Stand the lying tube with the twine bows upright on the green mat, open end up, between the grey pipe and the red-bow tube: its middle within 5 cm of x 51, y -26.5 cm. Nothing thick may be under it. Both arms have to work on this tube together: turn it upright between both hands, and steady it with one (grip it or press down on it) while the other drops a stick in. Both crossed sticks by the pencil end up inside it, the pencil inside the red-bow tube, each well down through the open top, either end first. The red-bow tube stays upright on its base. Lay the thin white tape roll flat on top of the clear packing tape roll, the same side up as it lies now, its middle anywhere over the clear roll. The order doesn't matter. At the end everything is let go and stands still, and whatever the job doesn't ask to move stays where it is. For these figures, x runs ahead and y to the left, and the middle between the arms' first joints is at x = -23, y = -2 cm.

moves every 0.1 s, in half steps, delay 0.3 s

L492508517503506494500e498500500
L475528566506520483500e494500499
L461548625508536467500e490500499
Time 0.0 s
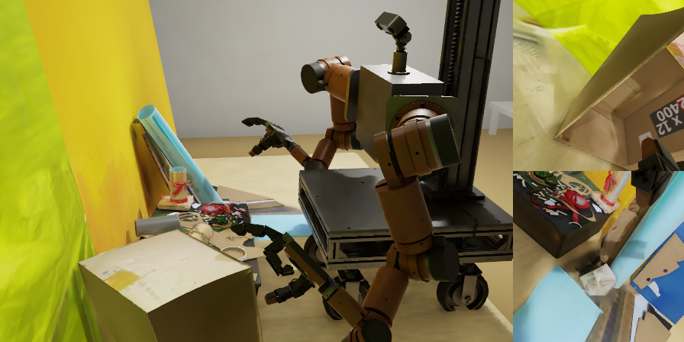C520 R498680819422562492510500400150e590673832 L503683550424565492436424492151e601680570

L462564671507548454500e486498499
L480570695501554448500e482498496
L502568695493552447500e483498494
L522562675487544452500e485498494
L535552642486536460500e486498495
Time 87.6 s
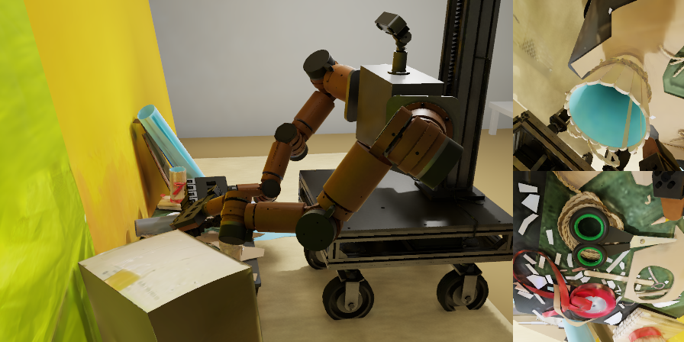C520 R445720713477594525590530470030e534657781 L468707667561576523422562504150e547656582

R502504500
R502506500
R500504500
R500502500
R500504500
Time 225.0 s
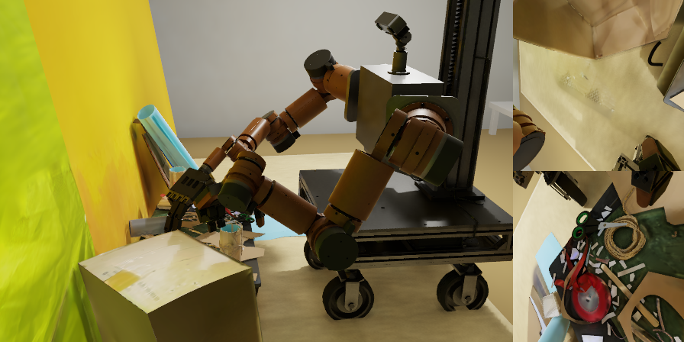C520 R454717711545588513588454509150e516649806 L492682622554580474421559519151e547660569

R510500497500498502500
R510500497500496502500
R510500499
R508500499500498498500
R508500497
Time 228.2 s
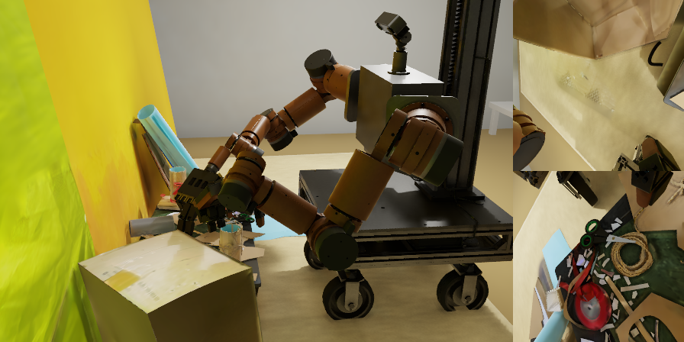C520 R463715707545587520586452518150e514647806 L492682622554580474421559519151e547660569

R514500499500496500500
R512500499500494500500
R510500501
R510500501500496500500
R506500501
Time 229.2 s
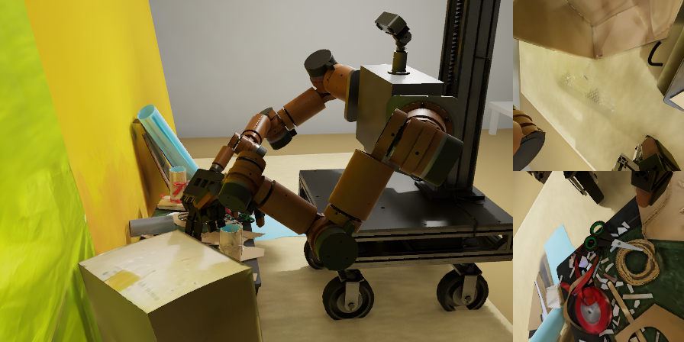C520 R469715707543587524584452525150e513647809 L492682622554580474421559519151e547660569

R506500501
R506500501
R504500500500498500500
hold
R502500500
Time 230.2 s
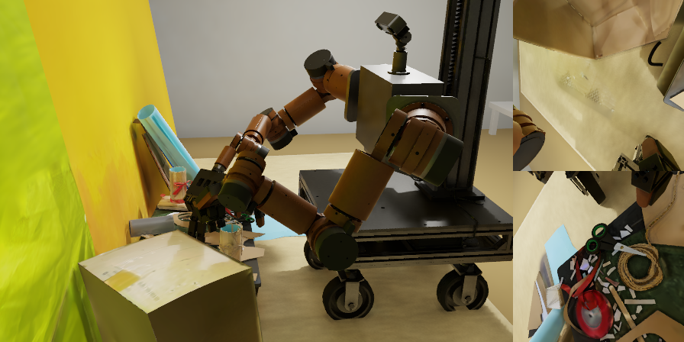C520 R471715707543587525583452526150e514647810 L492682622554580474421559519151e547660569

R506500501500498500500
hold
hold
hold
hold
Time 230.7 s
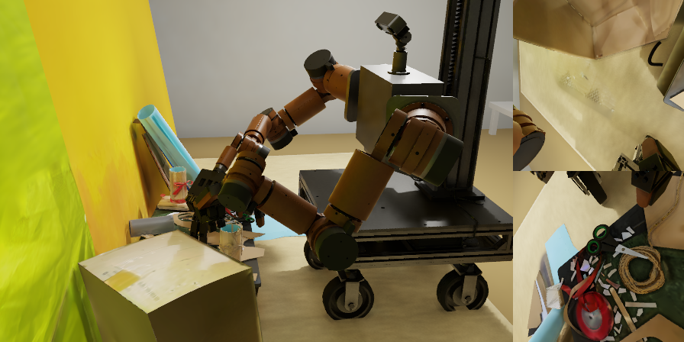C520 R473715707542587525583452527150e514647810 L492682622554580474421559519151e547660569

hold
R500492500
R500484500
R509488493
R520494486
R524496484500502500500
R521496488
R524498486498502500500
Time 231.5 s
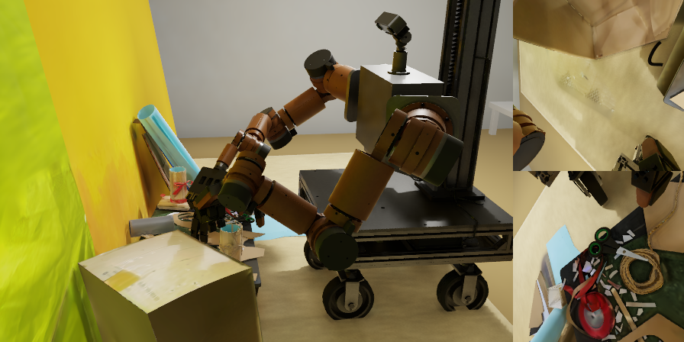C520 R474712706542587525583452527150e514647810 L492682622554580474421559519151e547660569

R524500484
R524502484500502500500
R524500484
R526500485500502500500
R526500487
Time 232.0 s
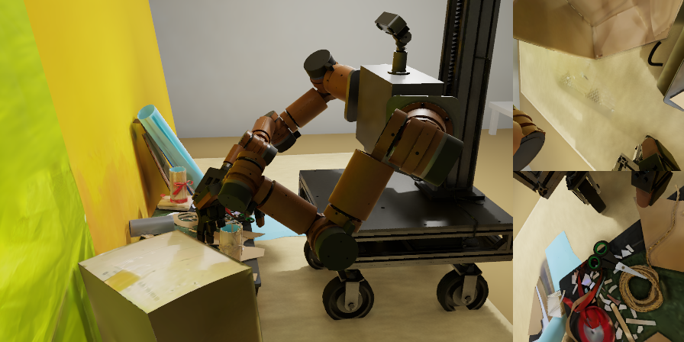C520 R480712702543587524584452526150e517651809 L492682622554580474421559519151e547660569

R524502486500502500500
R515512490
R509522495
R504516498
R501504506
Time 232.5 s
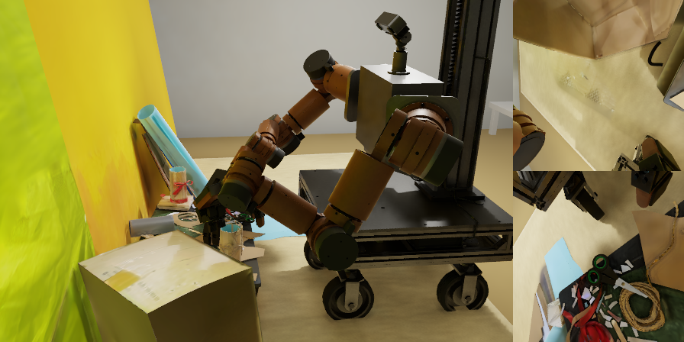C520 R486712698543587523584452524150e520654806 L492682622554580474421559519151e547660569

R499500514
R498500518
R498500518
R497502512
R497502512
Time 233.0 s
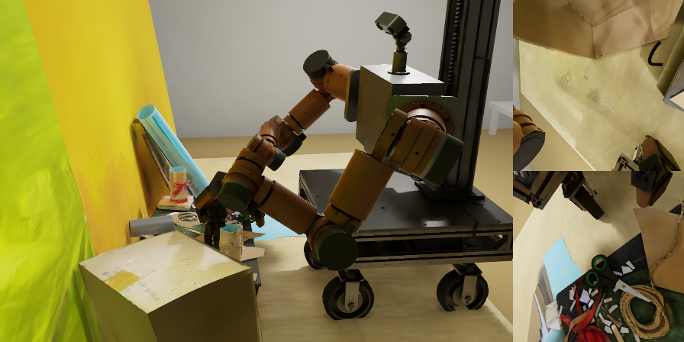C520 R487715700543587523584452524150e521655807 L492682622554580474421559519151e547660569

R499500514500498500500
R499500514
R497500508
R497500506
R499500510
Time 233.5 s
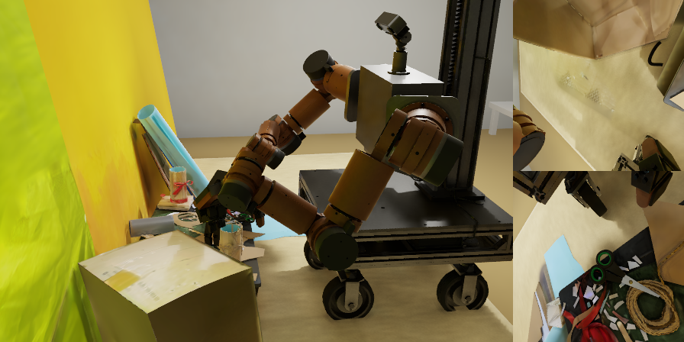C520 R486715703543587523584452525150e521655811 L492682622554580474421559519151e547660569

R499500510500498500500
R497500508
R497500508
R499500506
R499500506
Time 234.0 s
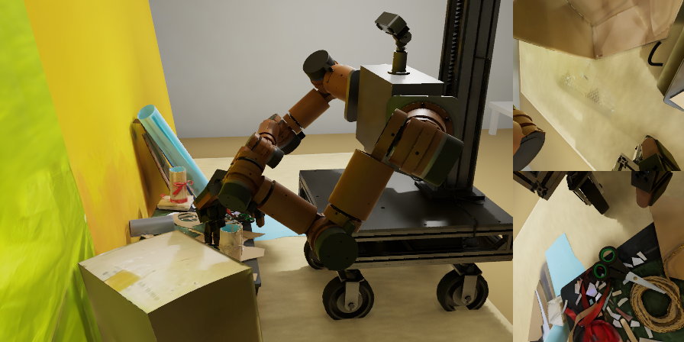C520 R486715706543587524584452525150e521655813 L492682622554580474421559519151e547660569

R499500506
R499502506500498500500
R499502506
R497500506
R500500504
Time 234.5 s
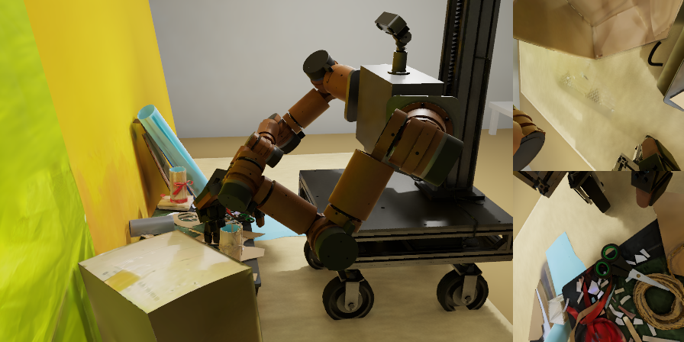C520 R485715707543587524584452526150e520654814 L492682622554580474421559519151e547660569

hold
R500500504
R498500504
R498500504
R499500506500498500500
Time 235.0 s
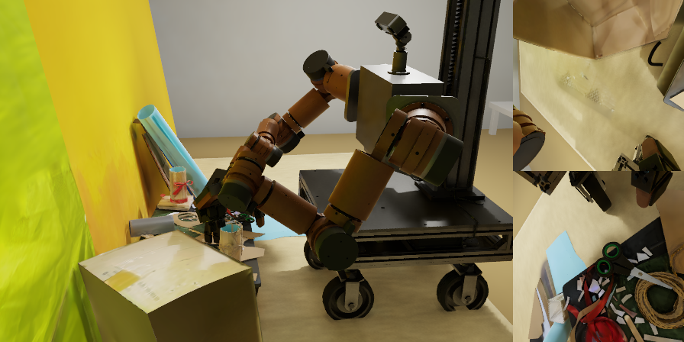C520 R485715708542587524584452526150e520654815 L492682622554580474421559519151e547660569

R499500506
R500500504
hold
hold
hold
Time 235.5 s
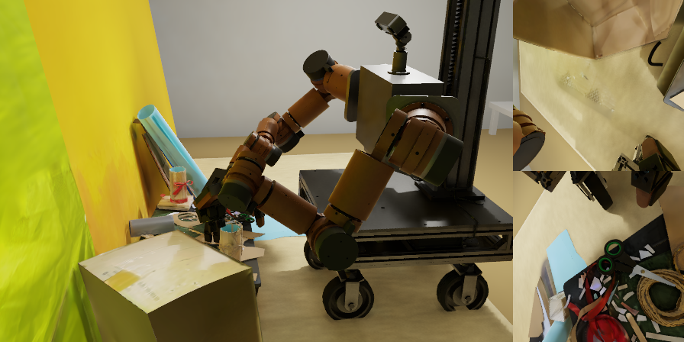C520 R485715710542587524584452527150e520654817 L492682622554580474421559519151e547660569

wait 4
R500494500
R500488500
R499492488
R500496476
R505496472
R505498472500502498500
R505502472
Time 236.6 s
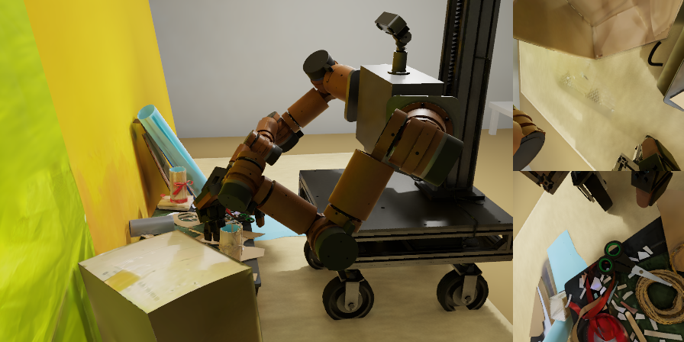C520 R485713708542587524584452527150e519653815 L492682622554580474421559519151e547660569

R505502472
R505502472500502500500
R504502478
R503510488
R500518496
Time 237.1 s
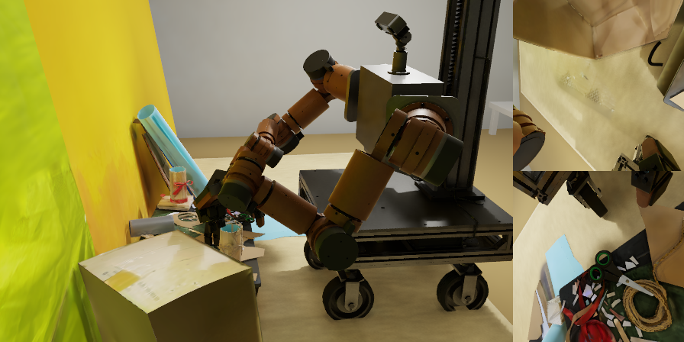C520 R486713701543587524584451526150e519653809 L492682622554580474421559519151e547660569

R500512504
R499504512
R498500516
R498500518
R497500512
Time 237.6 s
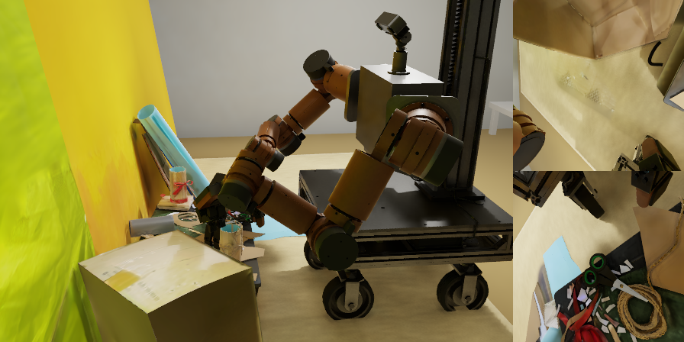C520 R486716699543587524584451525150e521654806 L492682622554580474421559519151e547660569

R497500510
R499500512
R499500514500498500500
R499500508
R497500508
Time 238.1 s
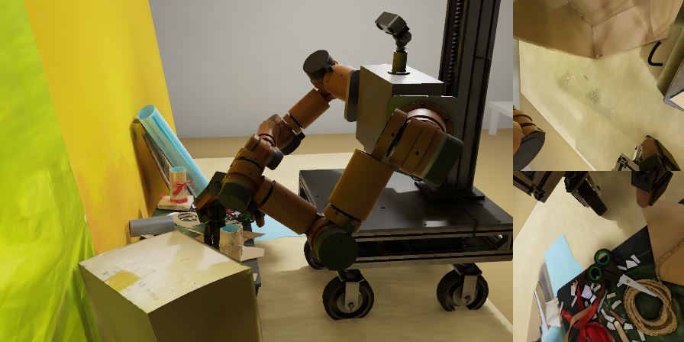C520 R486716703543587524584451525150e520654810 L492682622554580474421559519151e547660569

R497500508
R499500510
R499500508
R499502506
R499500506500498500500
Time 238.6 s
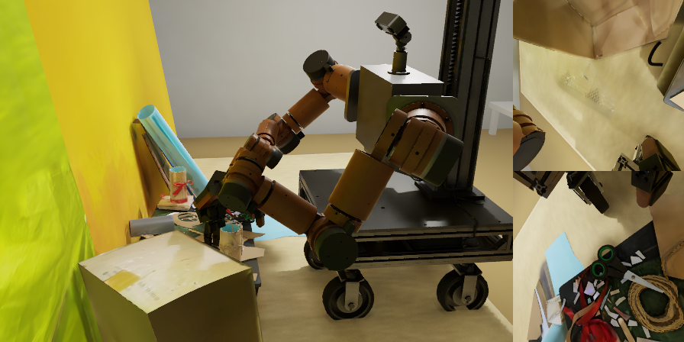C520 R485716705543587524583451526150e520654812 L492682622554580474421559519151e547660569

R499500506
R497500506
R499500506
R499500506
R500500504
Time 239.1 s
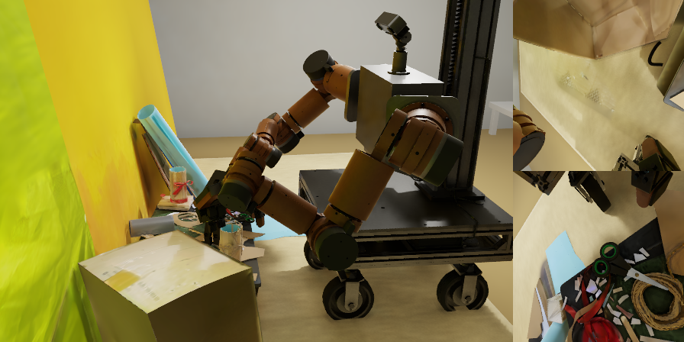C520 R485716707543587524583451527150e520654814 L492682622554580474421559519151e547660569

R500500504
hold
R500500502
R500500504
R499500506500498500500
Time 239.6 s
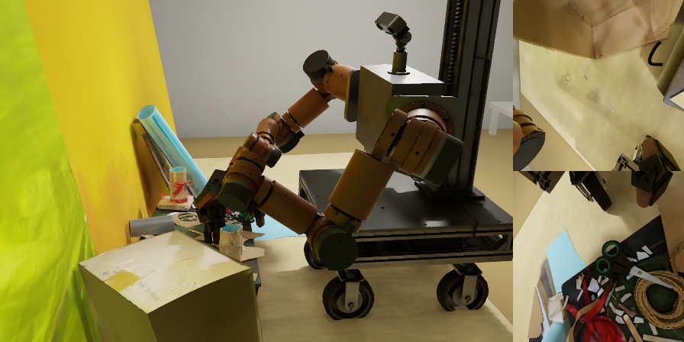C520 R485716708543587524583451527150e520654815 L492682622554580474421559519151e547660569

R498500504
R498500504
R500500504
hold
hold
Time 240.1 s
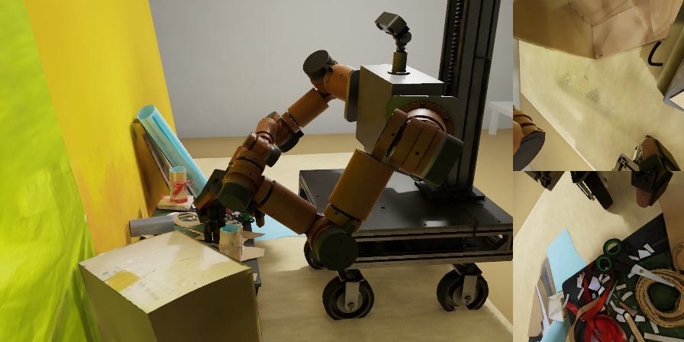C520 R485716709543587525583451527150e519653816 L492682622554580474421559519151e547660569

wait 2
R488500501
R476500500
R482500500
R484498502
R479500506
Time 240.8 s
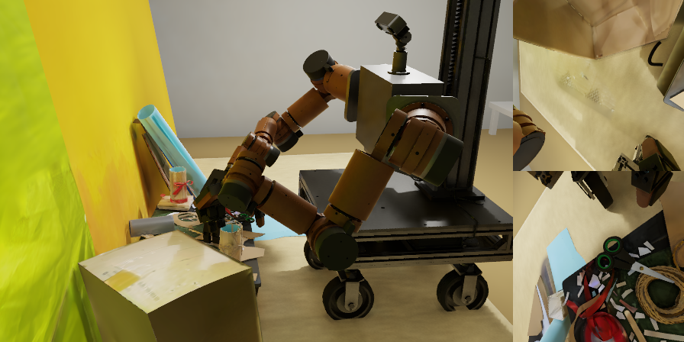C520 R483716710543587525583451528150e519652816 L492682622554580474421559519151e547660569

R477500506
R483500510
R488500515500502502500
R495500512
R503500510500506500500
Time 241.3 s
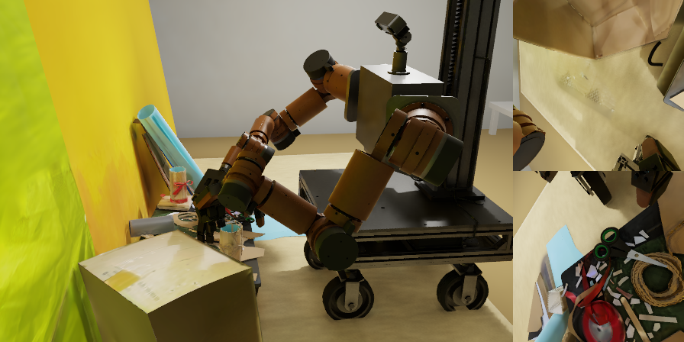C520 R478716711543587525583451528150e516650816 L492682622554580474421559519151e547660569

R507500511500508500500
R509502509500506500500
R507502509500506500500
R507500507500506498500
R508500503500506498500
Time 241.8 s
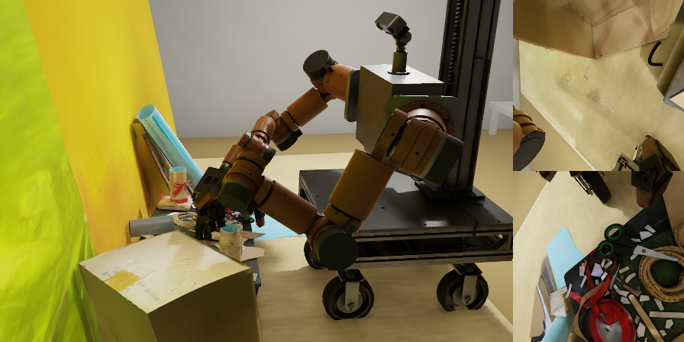C520 R477716714543587523585452524150e518652819 L492682622554580474421559519151e547660569

R508500503500506500500
R508500503500506500500
R508500503500506500500
R508500503
R506500503500502500500
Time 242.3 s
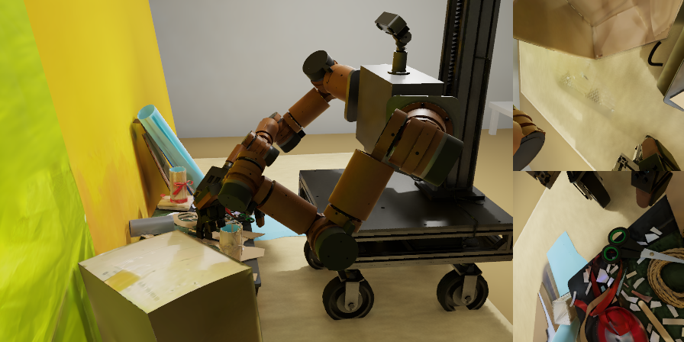C520 R479716716545587520586452518150e521655820 L492682622554580474421559519151e547660569

R504500500500504500500
R504500500
R506500501498504500500
R506500503
R506502503500502500500
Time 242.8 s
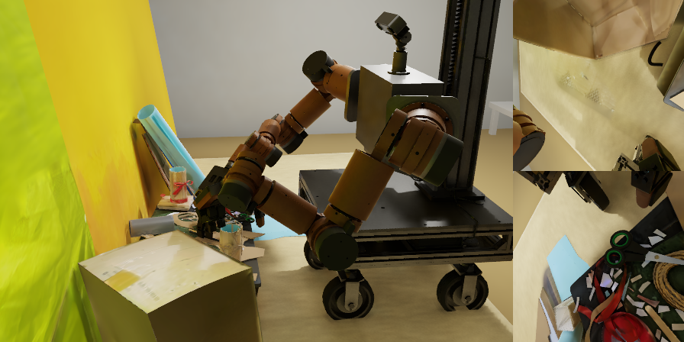C520 R481716716545587519586452515150e523657820 L492682622554580474421559519151e547660569

R504500500500504500500
R504500500
R506500501500504500500
R506500501
R506500501500502500500
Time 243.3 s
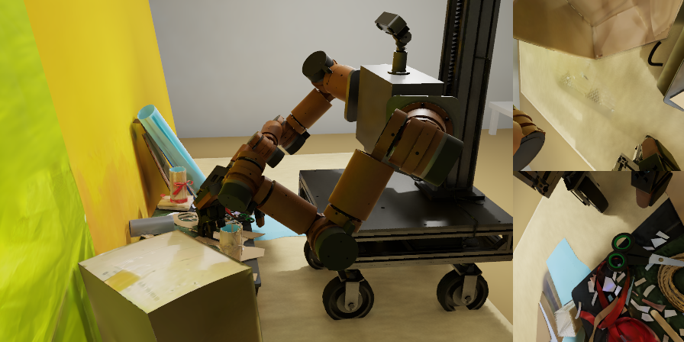C520 R482716717546587517587452513150e525658821 L492682622554580474421559519151e547660569

hold
hold
hold
hold
hold
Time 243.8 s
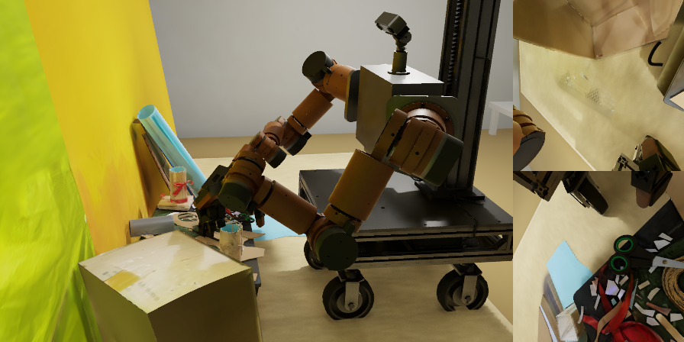C520 R483716717546587516587452511150e527659821 L492682622554580474421559519151e547660569

hold
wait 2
R504498502502504498500
R508494505504508496500
R514494497502512496500
R517496490502516498500
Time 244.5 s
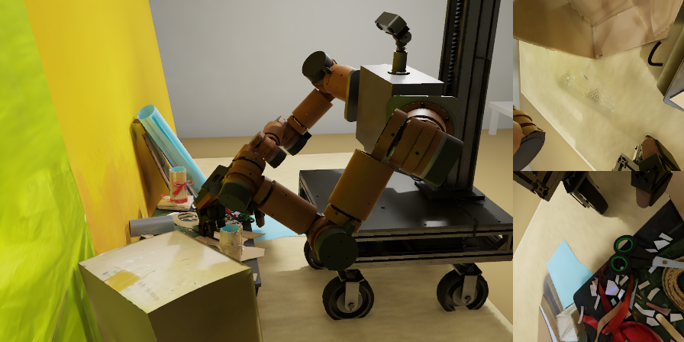C520 R483716717547587516587452510150e527660820 L492682622554580474421559519151e547660569

R515496492502514498500
R513496491500512498500
R513496491502512498500
R513498491502512498500
R511498491500508498500
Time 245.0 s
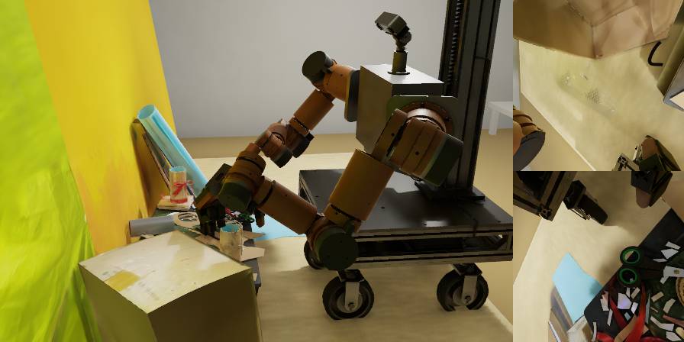C520 R486714716551585512586449498150e529662816 L492682622554580474421559519151e547660569

R509498493500508498500
R507498493502510498500
R509498493502508498500
R507498495500506500500
R507498495500506500500
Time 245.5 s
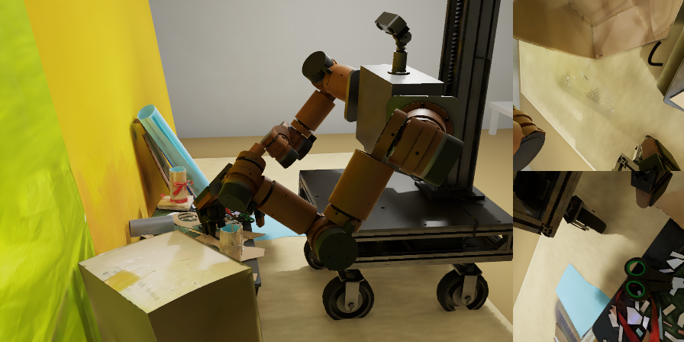C520 R489714714553584508584448488150e531663812 L492682622554580474421559519151e547660569

R506498497500506498500
R504498496
R502500496500502500500
R502500496502504500500
R504498496502504498500
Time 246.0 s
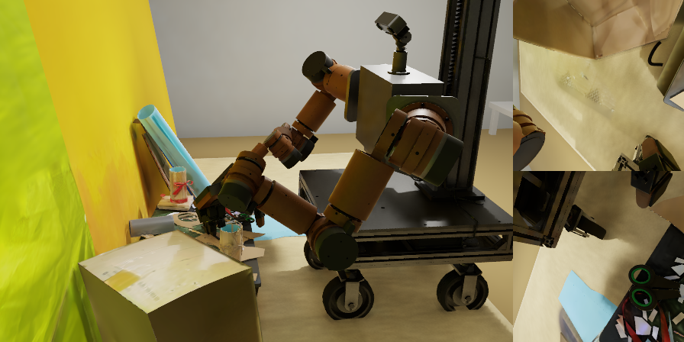C520 R491713713554584505583447483150e532664808 L492682622554580474421559519151e547660569

R504498496500504498500
R502498496
R502498496500504500500
R502498498500506500500
R502500498
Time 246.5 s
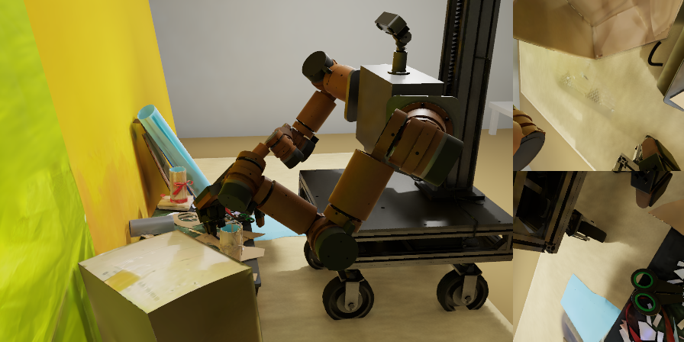C520 R492713712555583504582446480150e533664806 L492682622554580474421559519151e547660569

R502500496502502498500
R502498496502504498500
R502496496
R502498498500504498500
R502498498
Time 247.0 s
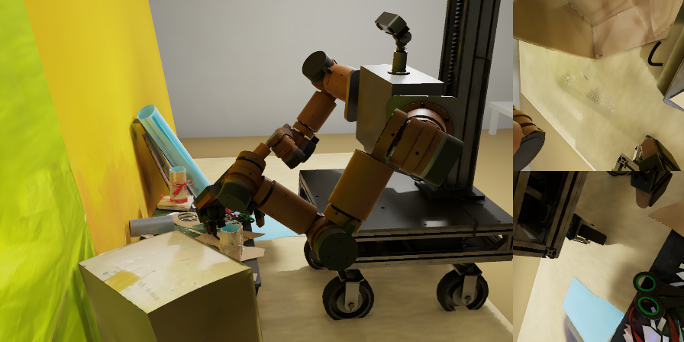C520 R492713712556583502581446476150e533664804 L492682622554580474421559519151e547660569

Re490494499
Re490494501
hold
hold
hold
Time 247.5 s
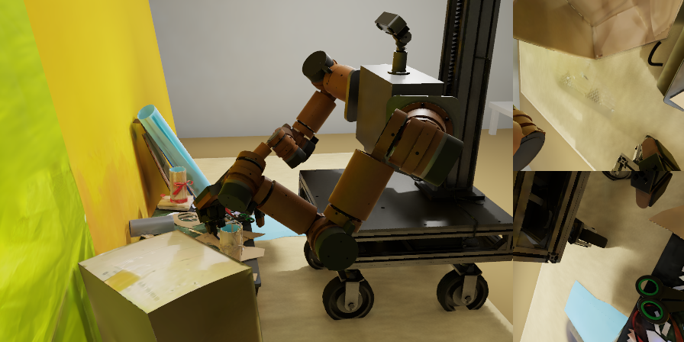C520 R493712711557582501580445474150e532663803 L492682622554580474421559519151e547660569

hold
R500488500
R500476500
R500464498
R500456498
R494458497500500500460
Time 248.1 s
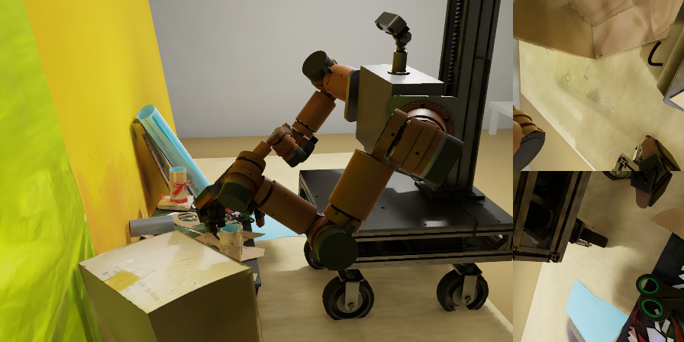C520 R493710711557582501580445474150e532663802 L492682622554580474421559519151e547660569

R488462497500500500460
R484470496500500500460
R484480496500500500460e478482500
R490488499500500500460e482486502
R492492501500500500460
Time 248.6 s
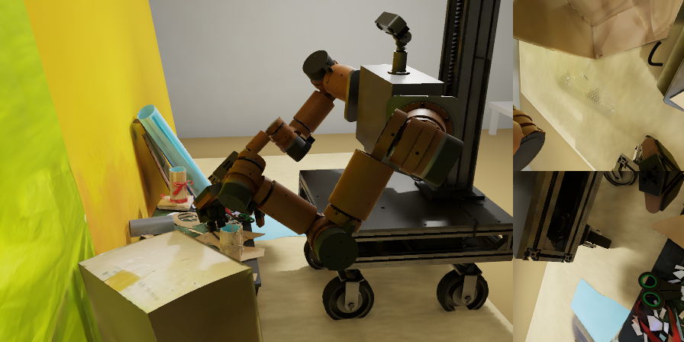C520 R492701711557582501580445474110e529660800 L492682622554580474421559519151e547660569

R498498500500500500491
R500500500500500500493
hold
hold
hold
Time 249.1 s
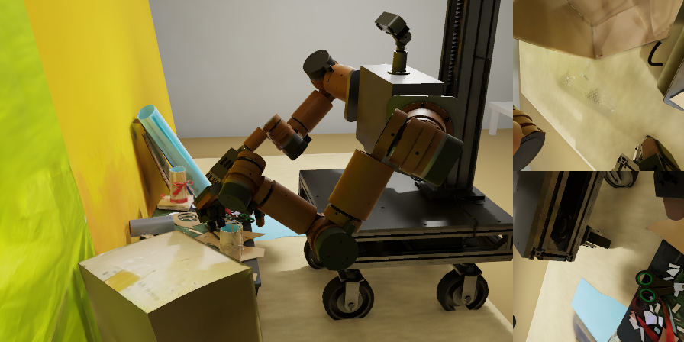C520 R489698711557582501579445474023e525658799 L492682622554580474421559519151e547660569

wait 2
R500500498e500500500
R502500496496502498500e500502502
R505502490493506493500e502502502
R505502486489508489500e502502500
R508500483487510487500e502502502
R508500479486514482500e500502500
R509500475482516480500e502502502
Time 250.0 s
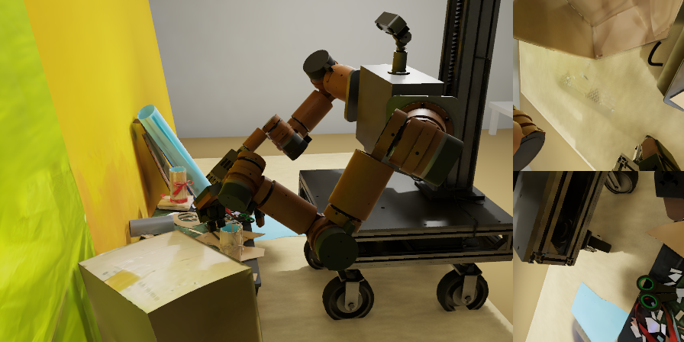C520 R490698709560580496576441474024e525658800 L492682622554580474421559519151e547660569

R509496473478518478500e502504504
R507494471477520473500e502504504
R506492466475524469500e502502502
R504486464473528467500e502504502
R500482464471528465500e504504502
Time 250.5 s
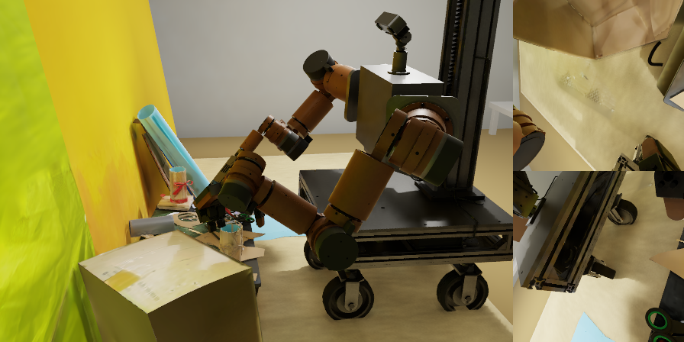C520 R492697702572564473559423476024e526658800 L492682622554580474421559519151e547660569

R494478465472530463500e504504504
R487474467470534461500e504504504
R481470466468536458500e506506505
R475470471469538454500e506506505
R466468476469540453500e506506505
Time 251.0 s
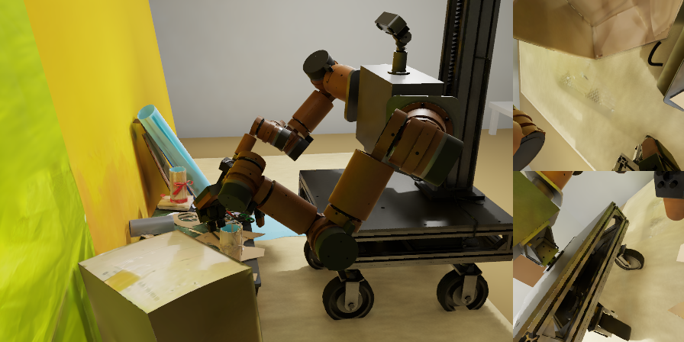C520 R492692692575526439524404488024e527659801 L492682622554580474421559519151e547660569

R458468480467544450500e505506507
R451468487467544448500e505506507
R444472496469544447500e506506505
R438478502468546444500e506506505
R433484509468546442500e508508505
